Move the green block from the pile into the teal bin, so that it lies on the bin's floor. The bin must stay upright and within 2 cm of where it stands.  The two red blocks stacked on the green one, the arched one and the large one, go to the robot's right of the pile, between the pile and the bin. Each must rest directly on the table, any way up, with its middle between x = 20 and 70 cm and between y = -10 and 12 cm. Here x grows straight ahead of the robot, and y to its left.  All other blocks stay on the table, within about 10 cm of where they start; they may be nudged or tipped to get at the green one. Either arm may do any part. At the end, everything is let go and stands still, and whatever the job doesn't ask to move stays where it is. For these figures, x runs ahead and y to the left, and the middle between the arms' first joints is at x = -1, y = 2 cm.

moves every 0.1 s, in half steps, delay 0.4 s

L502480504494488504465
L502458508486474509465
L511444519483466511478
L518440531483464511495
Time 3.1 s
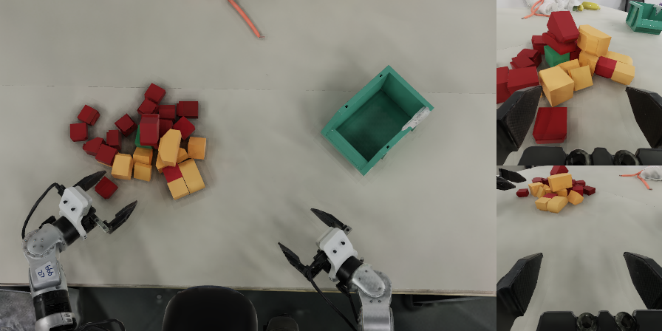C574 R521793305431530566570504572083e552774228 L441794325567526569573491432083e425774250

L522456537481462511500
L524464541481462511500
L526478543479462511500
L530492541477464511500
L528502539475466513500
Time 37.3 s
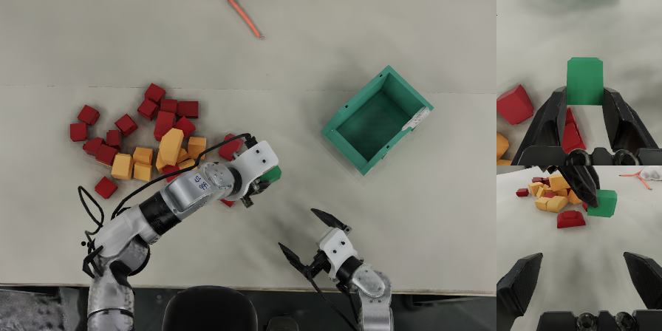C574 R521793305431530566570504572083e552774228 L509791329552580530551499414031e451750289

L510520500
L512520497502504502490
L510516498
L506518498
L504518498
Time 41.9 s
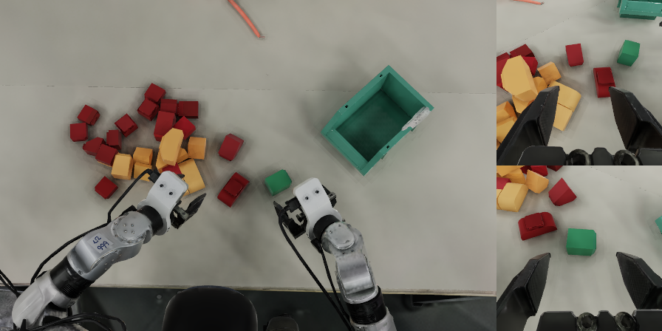C574 R519791320456562565584501555067e552774252 L476782323554556563576500435049e418760264

R494498510496502498500 L478498499504496498500
R496498506 L484498499
R496498506496502498500 L488498499
R496498508 L494498500
R496496508 L494500498
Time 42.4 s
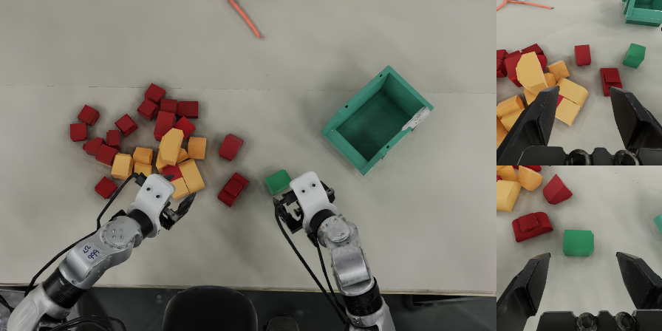C574 R519791322460565564585500553067e551773256 L472782323553552567578499438049e417761260

R498498504 L494502498
R498496504 L494502498
R496496504 L494502498
R496496504 L494502498
R496496504 L494502498
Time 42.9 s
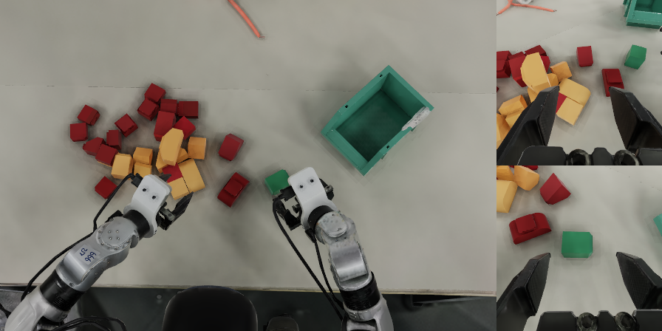C574 R518791323462568563586501551067e550773259 L471781323554550568579499438049e416760259

R496496504 L496502498
R496496504
R496494504
R496494504
R498496502
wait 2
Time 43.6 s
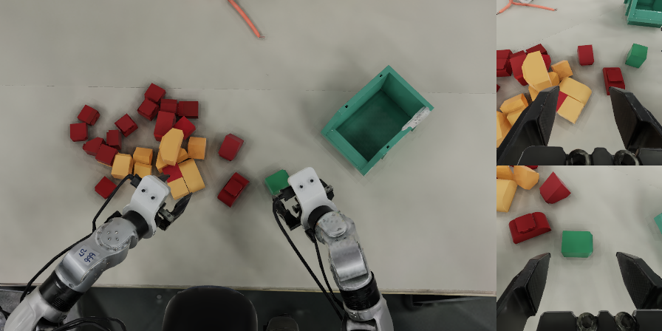C574 R518791323462568563586501551067e550773259 L470781323553551568579499439049e416760258

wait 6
R492520506500504500500
R487534513500506500500
R485540515500506498500
R495538514500506496500
R495532512
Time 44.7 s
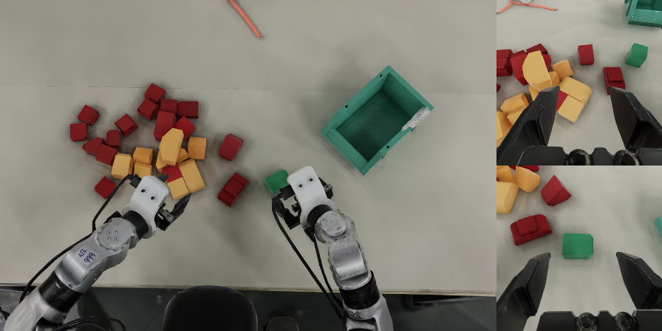C574 R518791323462567563586501551067e549773259 L470781323553551568579499439049e416760258

R497526512
R496522510
R496518508
R496516508
R496514508
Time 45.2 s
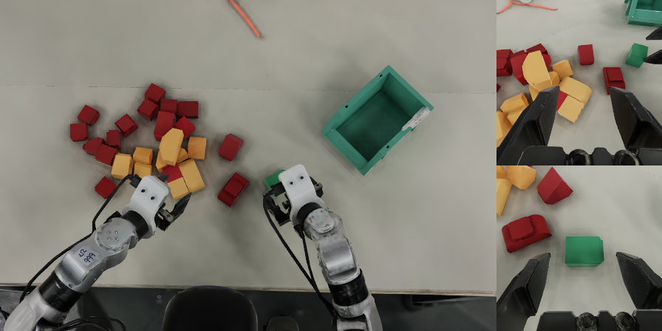C574 R514798326462568563587502549067e546775259 L470781323553551568579499439049e416760258

R496512508
R496508508
R498504506
R500500504
hold
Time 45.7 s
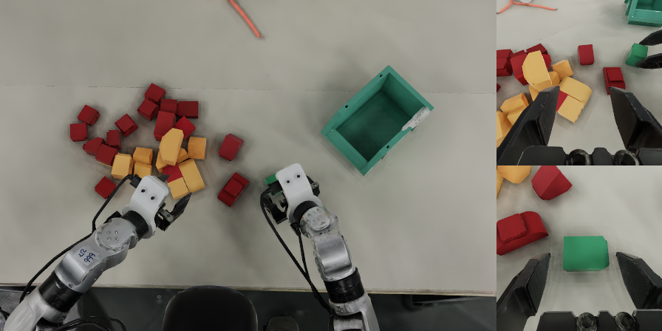C574 R513802327463568563587503549067e545776259 L470781323553551568579499439049e416760258

hold
R500500502502500498460
R500500502502500498460
R500500502502498498460
R500500500502498498460
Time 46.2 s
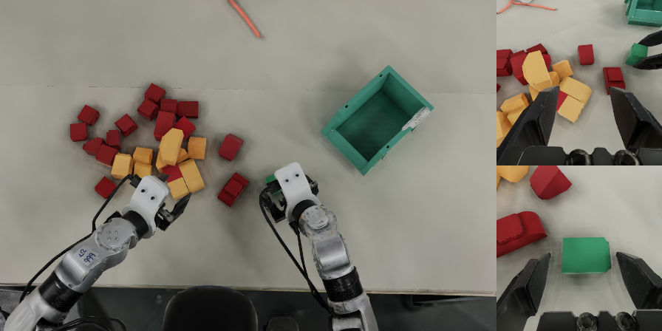C574 R513803328463568563587502549067e544776259 L470781323553551568579499439049e416760258

R500500502502500498460
R502500500502500498460
R506472502502514498490
R508444504504526498490
R516432505504538500490
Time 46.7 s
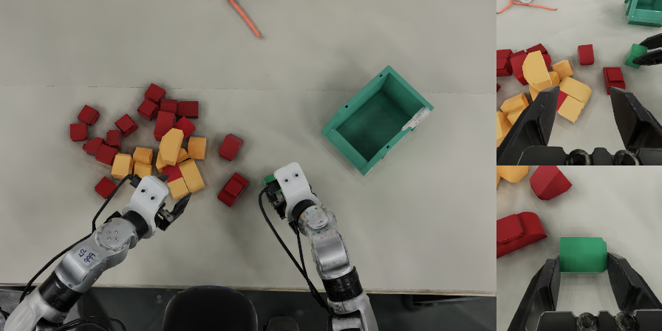C574 R513802328463568564587502549042e544776259 L470781323553551568579499439049e416760258

R524436505504544500490
R536448506502546500490
R547454510504548496490
R559466515504550494490
R549470514504544500490
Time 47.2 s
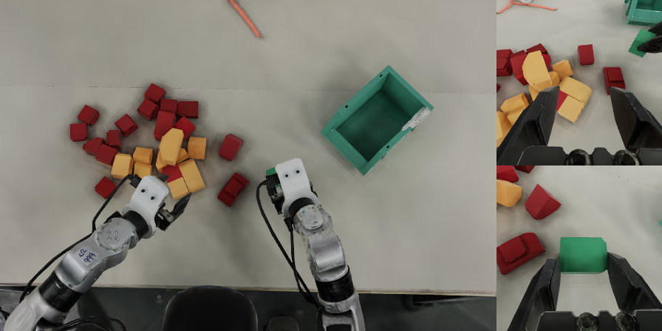C574 R514795330472566570593500537042e539777261 L470781323553551568579499439049e416760258

R545478518502542502490
R549486520502544502490
R551492524504544500490
R557494527504548498490
R560494531506548498490
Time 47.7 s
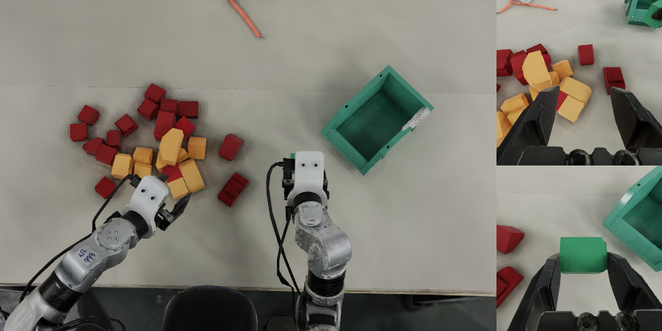C574 R524785333501563577600498501042e531776266 L470781323553551568579499439049e416760258

R556496531506546498490e499488516
R551498530506544496490e503488516
R541498528506538498490
R523496527506526500490
R521498521504522498490
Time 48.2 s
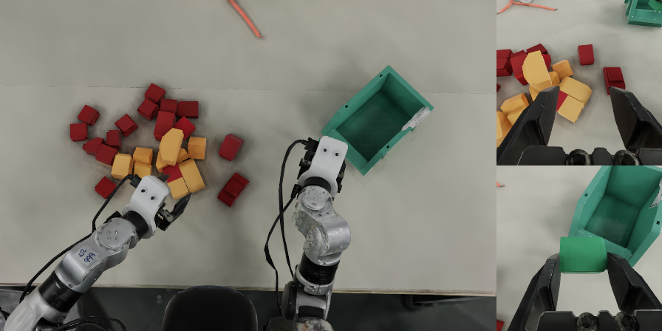C574 R537783339529562573593501463042e525774270 L470781323553551568579499439049e416760258

R519496517502520496490
R515494515504516496490
R511494515504512496490
R511494514504512496490
R511492515504512496490
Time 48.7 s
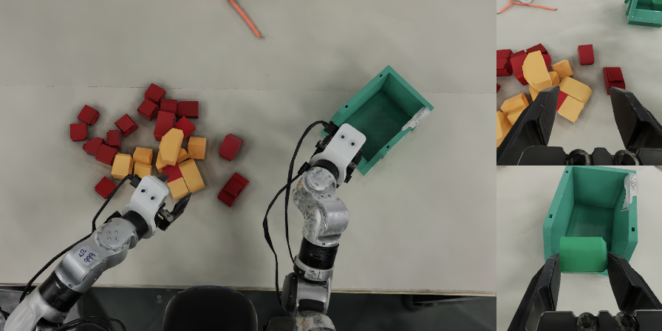C574 R546784343546561564580502440042e525771273 L470781323553551568579499439049e416760258

R509490512504508496490
R502490510504504496490
R502488510504504494490
R500486510504502494490
R498486508
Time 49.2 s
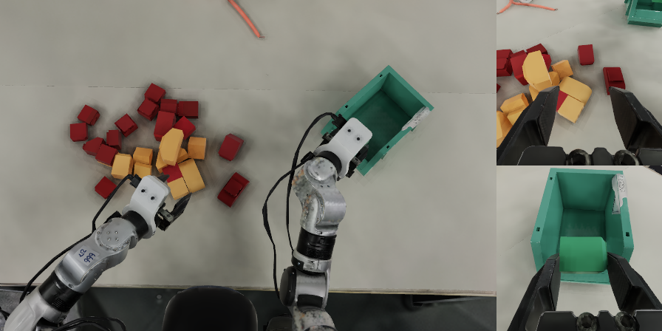C574 R549785345553561559573502432042e524769275 L470781323553551568579499439049e416760258

R498486506
R498484506
R496484506504498496490
R496484506504498496490
R496484506504498494490
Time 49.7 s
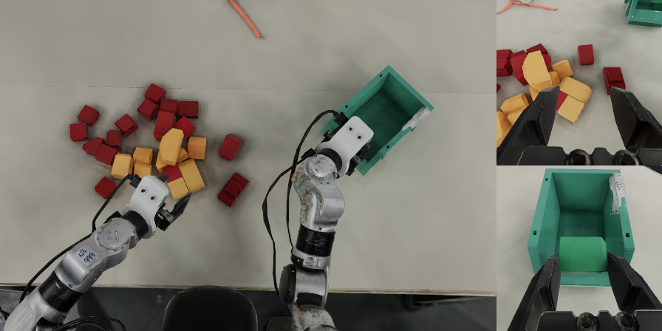C574 R550786346555561557571502429042e524768276 L470781323553551568579499439049e416760258

R496484508504498494490
R496484508504498494490
R494484508504496494490
R494484506504496494490
R494484506504496494490
R496484506504498494490
R496486506502498496490
R496486506502498496490
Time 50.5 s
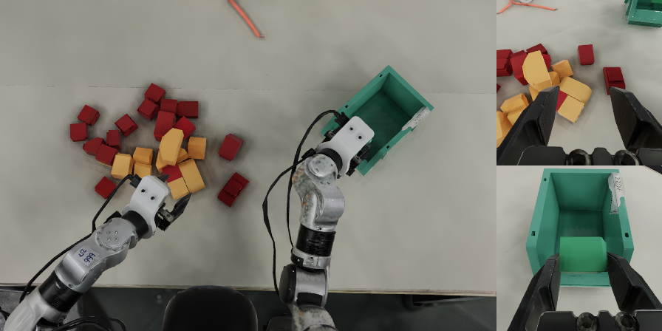C574 R551786346555561557570502429042e524768276 L470781323553551568579499439049e416760258

R507494524500496498490
R520504543498496500490
R524522545496496502490
R522534533
R515532521498498500490
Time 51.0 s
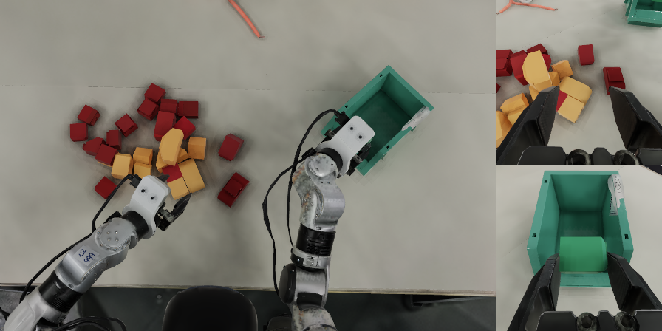C574 R551785346555561557570503429042e524768277 L470781323553551568579499439049e416760258

R511522519
R509514516
R507510514502498494490
R509504512504498494490
R509500512504498494490
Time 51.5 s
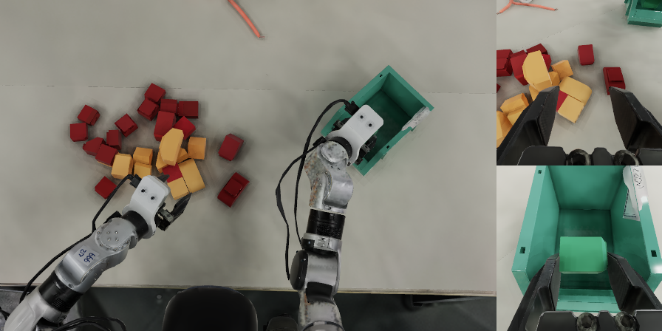C574 R555792352552565555571503429042e528762281 L470781323553551568579499439049e416760258

R507498512504498494490
R506498510504498494490
R507494512504498494490
R507492512506498492490
R506490510504498492490
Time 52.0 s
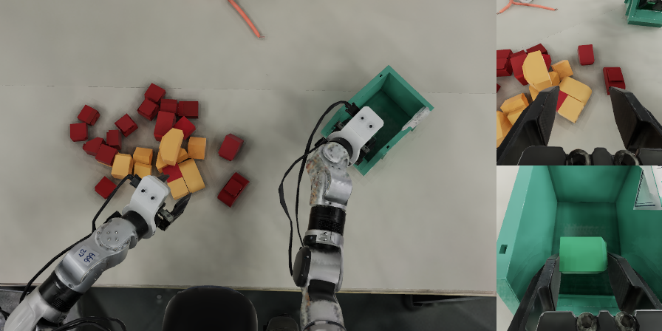C574 R556798353551566555571503429042e529761282 L470781323553551568579499439049e416760258

R504486508504498494490
R502484508502496494490
R502484508502496494490
R502486508502498494490
R502484508504498494490
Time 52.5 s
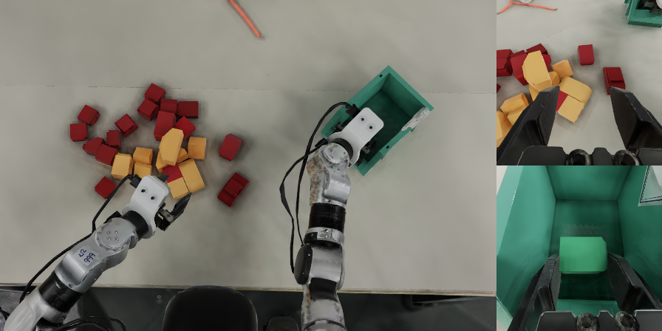C574 R556800354552565555570504429042e530759282 L470781323553551568579499439049e416760258

R504484508504498494490
R504484508504498494490
R502486506502498494490
R502486506502498494490
R502486508502498494490
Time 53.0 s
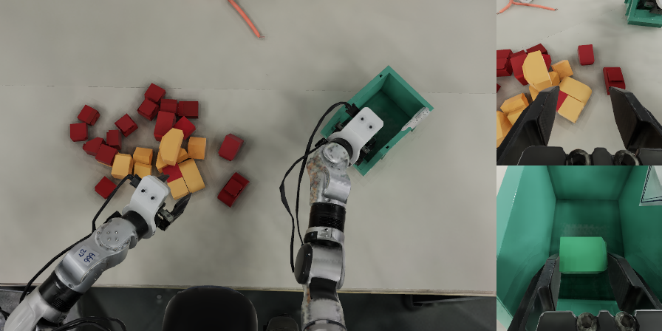C574 R556800354552566555571504429042e530759283 L470781323553551568579499439049e416760258

R502486508502496494490
R502486508504498494490
R504484508504498494490
R504484508504498494490
R504484506504498494490
R504486506502498494490
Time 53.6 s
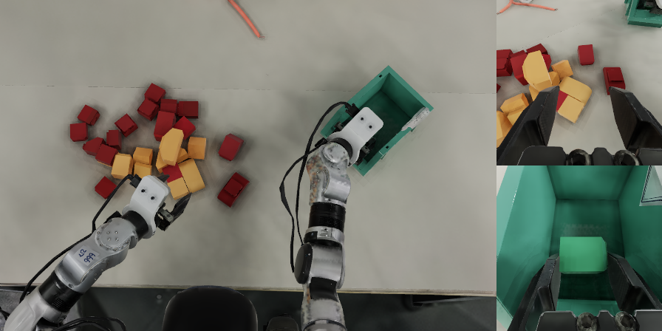C574 R556800354552566555571503429042e530759283 L470781323553551568579499439049e416760258

R502486506502498494514
R500488506502496494509
R502484508504498494508
R502484508504498494500
R500488506502498494500
R500486508502496494500
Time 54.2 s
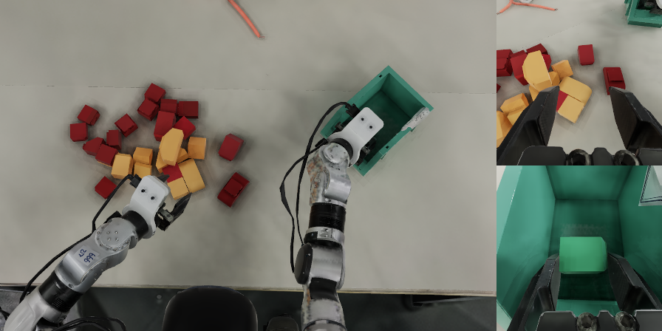C574 R556800354552566555571503429042e530759282 L470781323553551568579499439049e416760258

R490458494502496494500
R477430483502498494500
R465408474506496494500
R457404470508496494500
R450418460508496494500
R444422459508496492500
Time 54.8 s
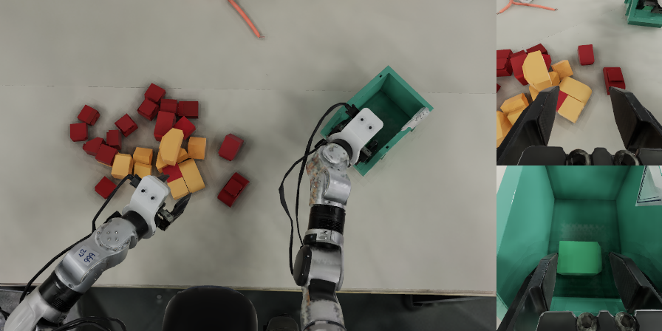C574 R556798352553566554570502429051e529761281 L470781323553551568579499439049e416760258

R461446474506496494500
R480466491504496494500
R492484502502496496500
R490488506502494496500
R490488506504494496500
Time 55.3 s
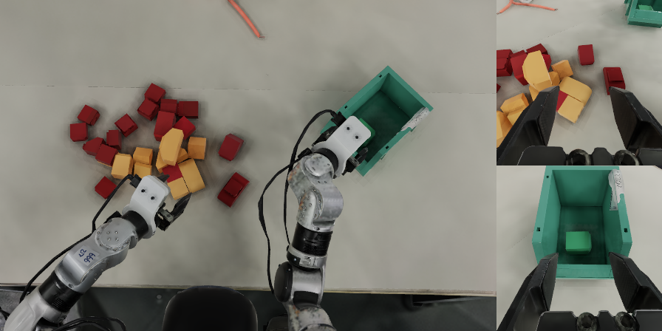C574 R548784345554564555570503428051e522768277 L470781323553551568579499439049e416760258

R490488506504494496500
R490486506504496496500
R490490506504496496500
R490490506504496496500
R490490506504496496500
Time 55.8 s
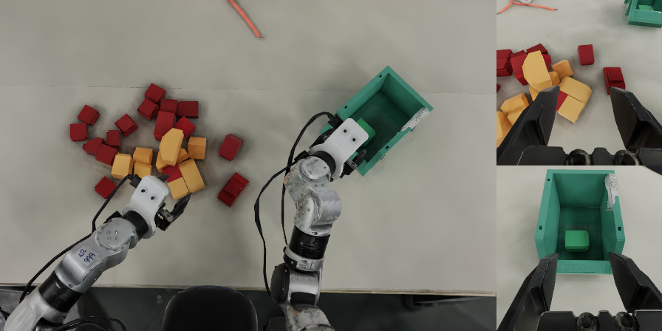C574 R547781343555563555570502428051e521768276 L470781323553551568579499439049e416760258

R490490504502496496500
R490492504
R492492504
R492492504
R494494504
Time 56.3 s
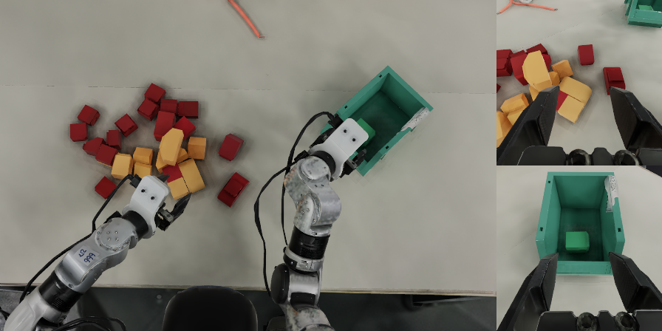C574 R547781343555562556570502428051e521768276 L470781323553551568579499439049e416760258

R494494504
R494494504
R494494504
R494494504
R496494502
R496494502
R496494502
R496494502
R496494504
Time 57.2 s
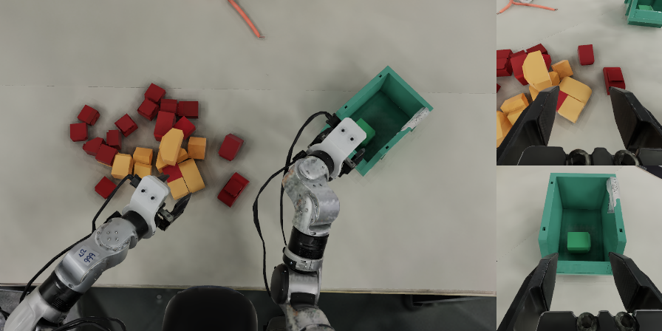C574 R546781343555562556570502429051e521768276 L470781323553551568579499439049e416760258

R496494504
R496496502
R498496502
R498496502
R498496502
R498496502
R498496502
R498496502
R498496502
R498496502
R498496502
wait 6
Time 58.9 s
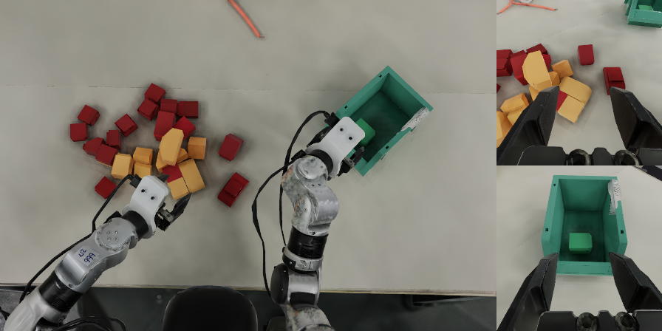C574 R546780344555561557571502430051e521768276 L470781323553551568579499439049e416760258

hold
hold
hold
hold
hold
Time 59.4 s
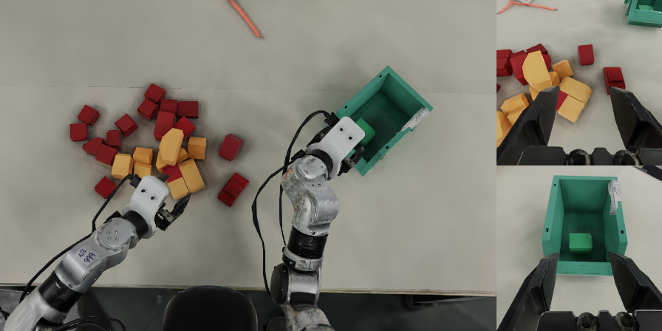C574 R546780344555561557571502430051e520768276 L470781323553551568579499439049e416760258

hold
hold
hold
